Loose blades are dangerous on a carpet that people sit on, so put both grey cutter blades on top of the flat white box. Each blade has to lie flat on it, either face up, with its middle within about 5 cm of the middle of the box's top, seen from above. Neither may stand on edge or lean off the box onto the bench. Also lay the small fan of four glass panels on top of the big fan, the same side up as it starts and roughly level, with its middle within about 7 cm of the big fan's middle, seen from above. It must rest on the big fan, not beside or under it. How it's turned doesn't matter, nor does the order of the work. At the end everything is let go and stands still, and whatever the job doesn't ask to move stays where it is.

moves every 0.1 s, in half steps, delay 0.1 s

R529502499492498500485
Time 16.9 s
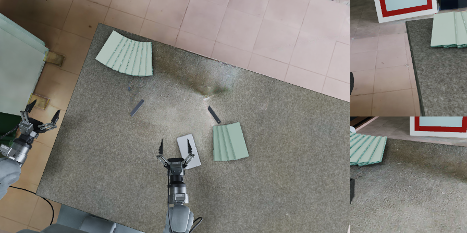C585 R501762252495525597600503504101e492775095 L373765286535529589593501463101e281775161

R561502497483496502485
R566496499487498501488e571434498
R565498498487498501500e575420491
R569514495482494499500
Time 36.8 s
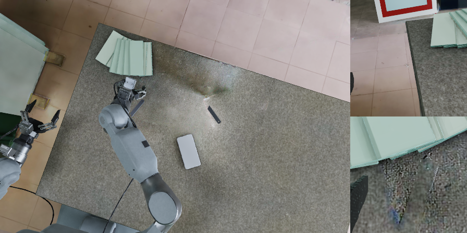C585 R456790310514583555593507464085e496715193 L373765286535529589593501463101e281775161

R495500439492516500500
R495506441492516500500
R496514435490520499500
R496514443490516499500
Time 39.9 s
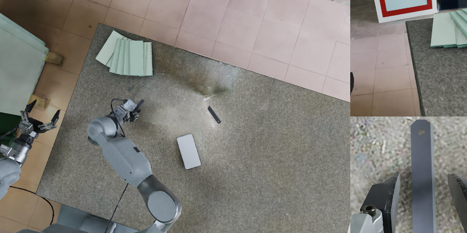C585 R455804286527590534579500438039e496718193 L373765286535529589593501463101e281775161

R499508502
R500512500
R500500500
R500500500
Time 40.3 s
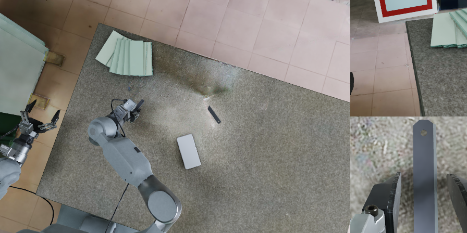C585 R455805286527590535579500439038e496718193 L373765286535529589593501463101e281775161

hold
hold
hold
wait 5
R500502500500500500470
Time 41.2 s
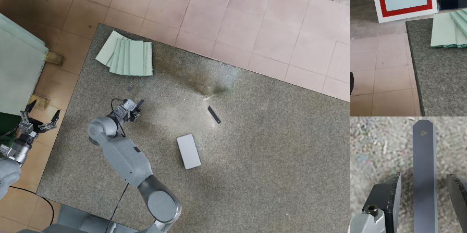C585 R455805286527590535579500439038e496718193 L373765286535529589593501463101e281775161

R500502500500500500470
R500502500500500500479
R500502500500500500492
R500502500500500500492
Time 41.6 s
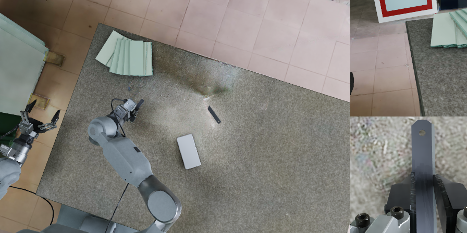C585 R455805286527590535579500439017e496718193 L373765286535529589593501463101e281775161

R500502500500500500492
R502486499
R503468495
R519458482502492501490
R531456475504484501490
R548470461502478501490
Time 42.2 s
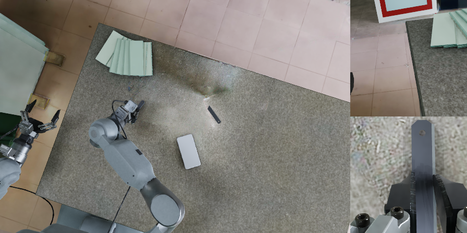C585 R460800283525590536582500443017e501715188 L373765286535529589593501463101e281775161

R547478454500474500490
R548484453500476500490
R547488454502476501490
R548492453502474501490
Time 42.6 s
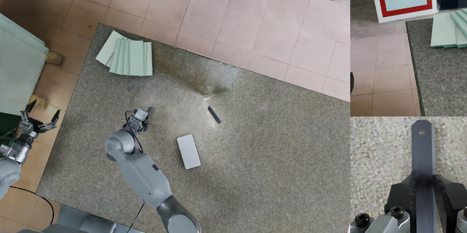C585 R469797274517590540591501458017e514712173 L373765286535529589593501463101e281775161

R550494451501476498490
R550492451501476498490
R550492453502476501490
R552494452502478501490
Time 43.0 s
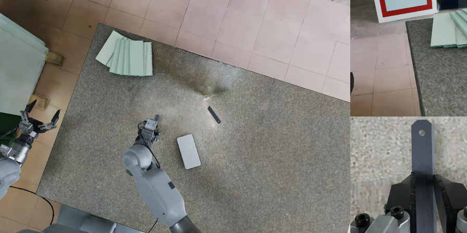C585 R479797265512590542596500473017e521711159 L373765286535529589593501463101e281775161

R550494451500476500490
R550494451500476500490
R555494455500478500490
R553496454500476500490
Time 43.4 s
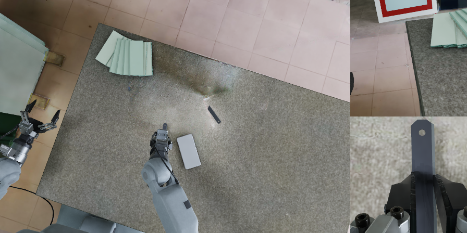C585 R489797255504590543600501491017e527710141 L373765286535529589593501463101e281775161

R556494453502476499490
R562492452501478498490
R558494451500478500490e495448447
R561494458501480498490
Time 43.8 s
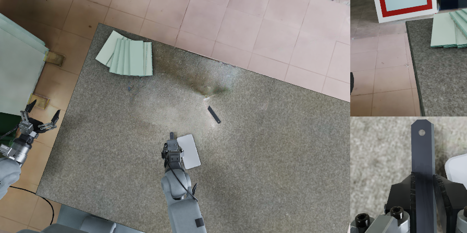C585 R498797245495590543600501509017e527700129 L373765286535529589593501463101e281775161

R555498463501484498490
R538496475502488501490
R528498480502490501490
R525502484500492500490e497488487
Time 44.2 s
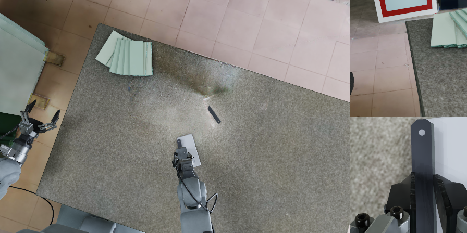C585 R508798237490590542597501522017e527697120 L373765286535529589593501463101e281775161

R522502487500492500490e495478495
R521500491502494499490
R517500492502496499490
R509498496e495478503
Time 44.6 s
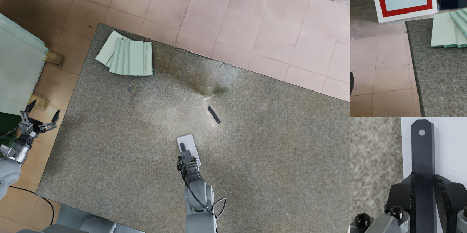C585 R511799234488590541596501526017e527696119 L373765286535529589593501463101e281775161

R506500502502496501490e494464515
R506506502
R506512500
R501506502e494470521
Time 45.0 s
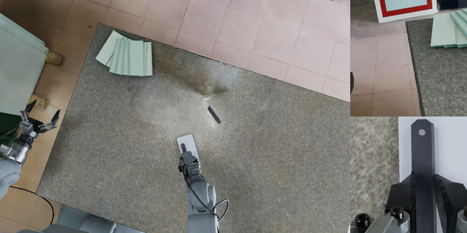C585 R512801234487590542596501528017e526691121 L373765286535529589593501463101e281775161

Re493470519
R503496503
R501496502
R501496504
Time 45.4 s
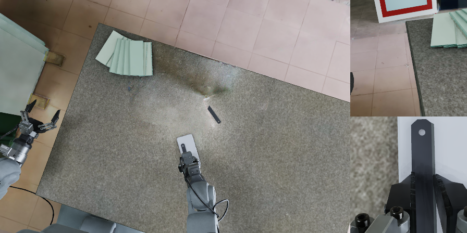C585 R512802233487590541596501528017e525689122 L373765286535529589593501463101e281775161

R501494504
R499494504
R499496504
R499496504
R499496504
R499496504
R499496504
R499496504
R499496504
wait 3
R500498500500500500520
R501498498500500500520
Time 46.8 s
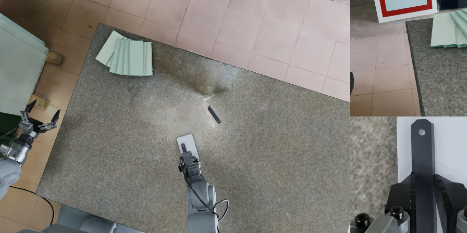C585 R512801234487590542596501528019e525688123 L373765286535529589593501463101e281775161

R501488498500500500517e492470508
R501480496500500500506e489458512
R507480504
R511490507
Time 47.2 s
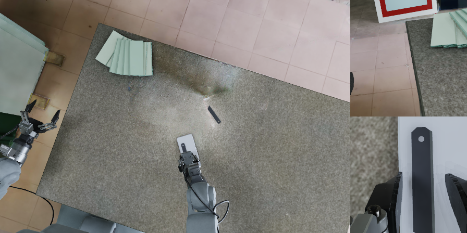C585 R512798234487590542596501529035e523683125 L373765286535529589593501463101e281775161

R527494530498496499500
R541496548500494500500e485470575
R553494557501494498500e483474582
R557502552499494498500
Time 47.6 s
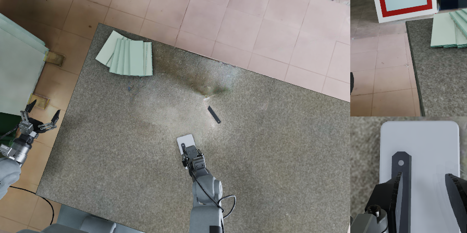C585 R518796242484589542594501533035e521679135 L373765286535529589593501463101e281775161

R555502558498496499500
R555504558498496499500
R538502537
R538504535501498498500
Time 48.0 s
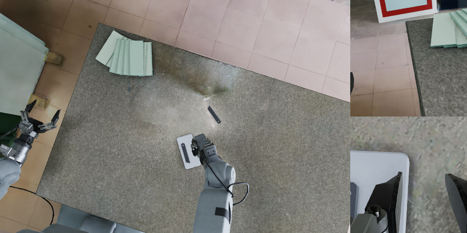C585 R526796252483590541593501536035e519679148 L373765286535529589593501463101e281775161

R542504546500494500500
R553502559499494498500
R540502537
R538504537501498498500e495534536
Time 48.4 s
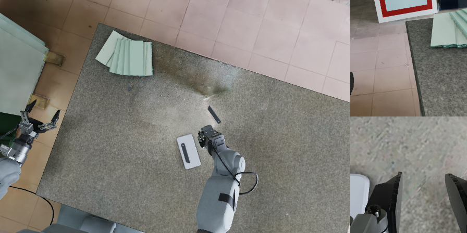C585 R532796261482590540592501540035e517683159 L373765286535529589593501463101e281775161

R540506544500496500500e491548549
R546506553501496498500
R539504539
R534508529501498498500
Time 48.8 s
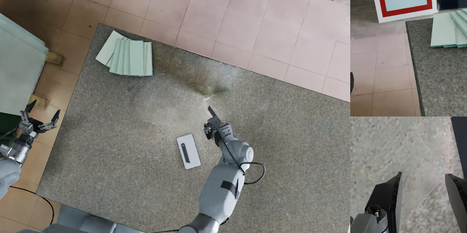C585 R539797270480590539590501543035e514692169 L373765286535529589593501463101e281775161

R529510524
R525512523
R522510518501498498500
R517508515
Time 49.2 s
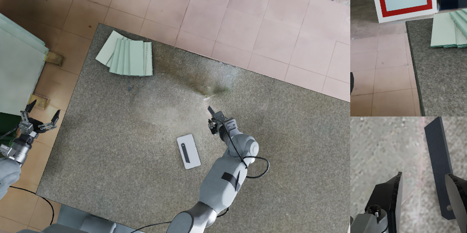C585 R543798275480590539589501545035e511699176 L373765286535529589593501463101e281775161

R515506512
R512504509
R510508509
R507512506
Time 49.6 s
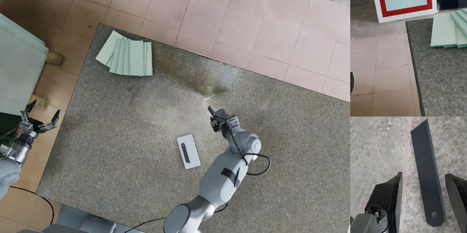C585 R545799277480590539589500545035e510703179 L373765286535529589593501463101e281775161

R505514503500498500500
R504508501
R504504501
hold
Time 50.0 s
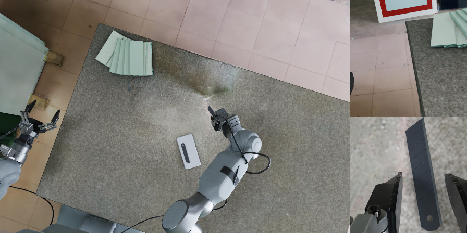C585 R546801277480590539589500546035e508707181 L373765286535529589593501463101e281775161

hold
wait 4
R499504502
R497508503
R497512503498498499500
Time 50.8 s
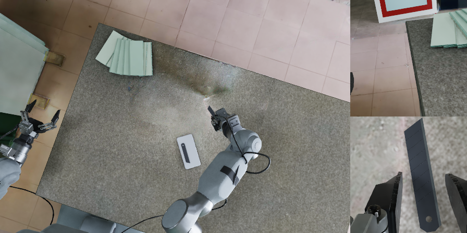C585 R546802278479590539589500546035e508708181 L373765286535529589593501463101e281775161

R497512503
R501512502
R504510499
R502510499
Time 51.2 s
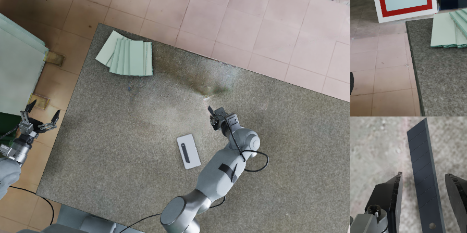C585 R545804278479590538589501546035e507711183 L373765286535529589593501463101e281775161

R500508500
R499510502
R500510500
R501512498
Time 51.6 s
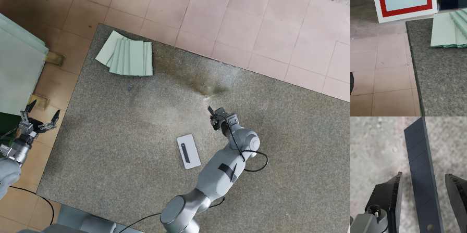C585 R546805279479590539589500546035e507712183 L373765286535529589593501463101e281775161

R500500500
hold
hold
R502502499
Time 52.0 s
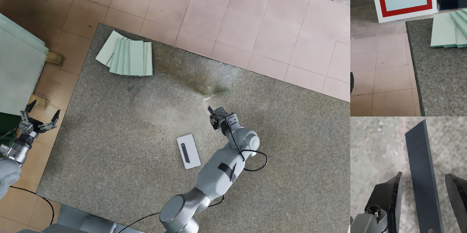C585 R545805279479590539588501547035e506713183 L373765286535529589593501463101e281775161

R503502497
R502502499
hold
hold
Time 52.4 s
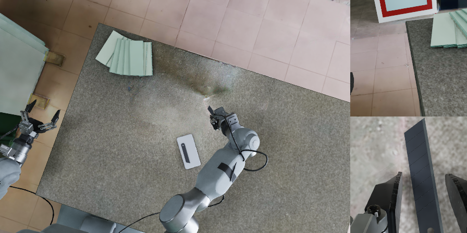C585 R545805279479590539589501546035e506713183 L373765286535529589593501463101e281775161

hold
hold
R501502498502500501472
R501502498502500501472
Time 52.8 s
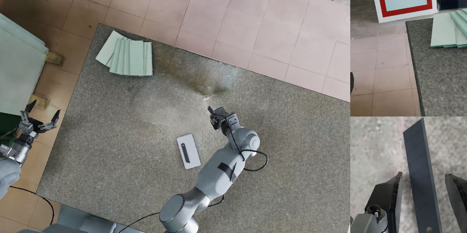C585 R546805279479590539589500546029e506713183 L373765286535529589593501463101e281775161

R499502498500500500479
R500502500500500500491
R500502500500500500491
R501502498500500500491
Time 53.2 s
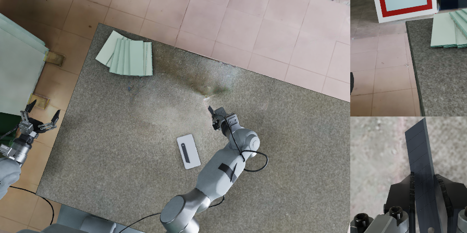C585 R546805279479590539589500546018e507713183 L373765286535529589593501463101e281775161

hold
hold
hold
hold
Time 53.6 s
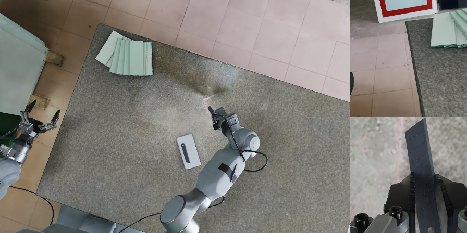C585 R546805279479590539589500546018e507712183 L373765286535529589593501463101e281775161

R499486498
R499472496
R492464490502502501490
R489464480502506501490
R467472458501508502490
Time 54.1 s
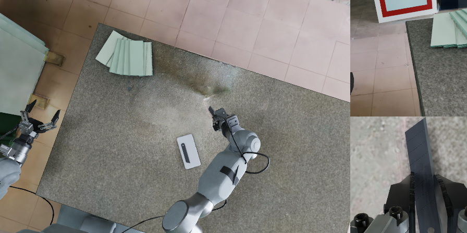C585 R546801277481590540589499545018e510704178 L373765286535529589593501463101e281775161

R454478447501510502490
R454484449499508504490
R451490450499508504490
R455492445499510502490e532472409
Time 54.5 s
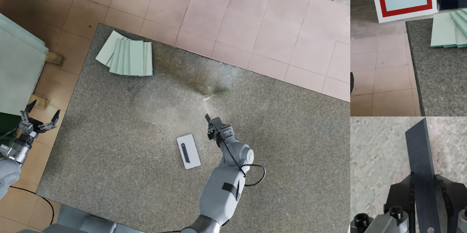C585 R540797267484590541592499538018e516690164 L373765286535529589593501463101e281775161

R454494438499510502490e534482403
R448490447503510503490
R446490447503510503490
R452496440501510502490
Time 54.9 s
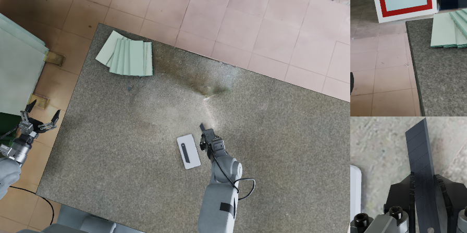C585 R533797255488589543595499530018e522686146 L373765286535529589593501463101e281775161

R453500442499510502490
R457498450499510502490
R462498457501508502490
R472498466501506502490e499488463
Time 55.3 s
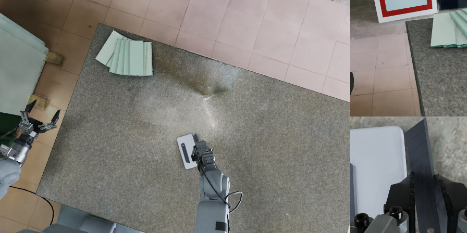C585 R526798244491590543597500522018e525687132 L373765286535529589593501463101e281775161

R480498480e492474490
R490500485501504498490
R493504486
R488506482499504502490e495482497
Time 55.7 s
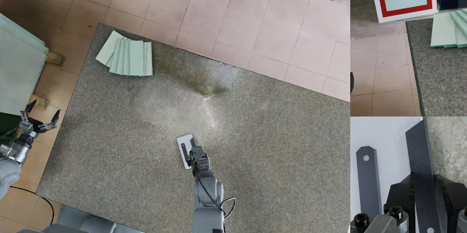C585 R522798239492589544598500519018e524685127 L373765286535529589593501463101e281775161

R493504486e490472506
R498500491
R499506496500502500490
R500510500
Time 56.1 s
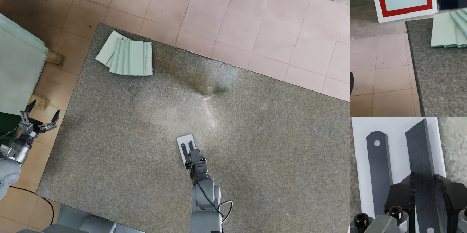C585 R520800237492590544598500518018e523682127 L373765286535529589593501463101e281775161

R500514500e495486517
R501508502e493482519
R504502499
R504500499
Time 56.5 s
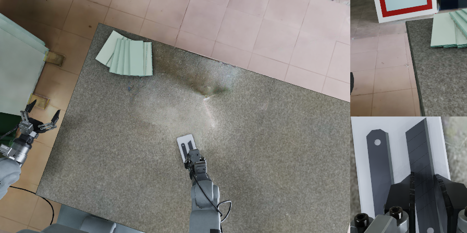C585 R520802237492589544598500518018e523681129 L373765286535529589593501463101e281775161

hold
R503498503
R503498503
R501498502
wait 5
R502498501500500500522
R501498498502500501522
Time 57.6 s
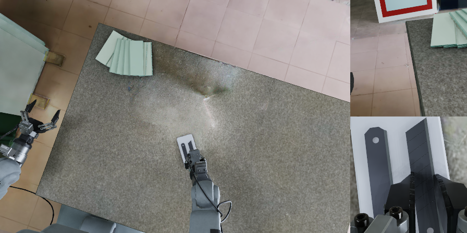C585 R520802236492589544598500517020e523681128 L373765286535529589593501463101e281775161

R501486498502500501518
R499478498500500500506
R503444480
R506418460
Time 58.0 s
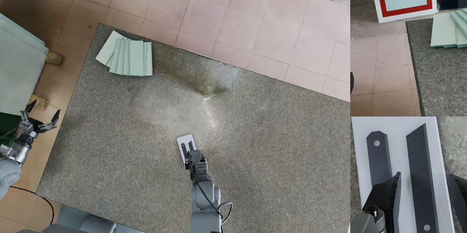C585 R520798235492589544599500517037e522679125 L373765286535529589593501463101e281775161

R508402454
R508400454e460432440
R505438472e470446472
R507478489
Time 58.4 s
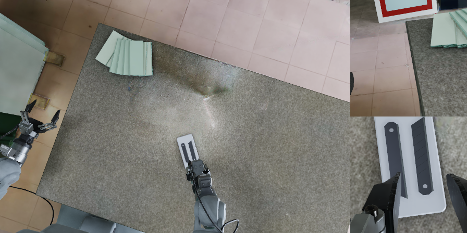C585 R522779227492589545598500517037e518672113 L373765286535529589593501463101e281775161

R498506493
hold
hold
hold
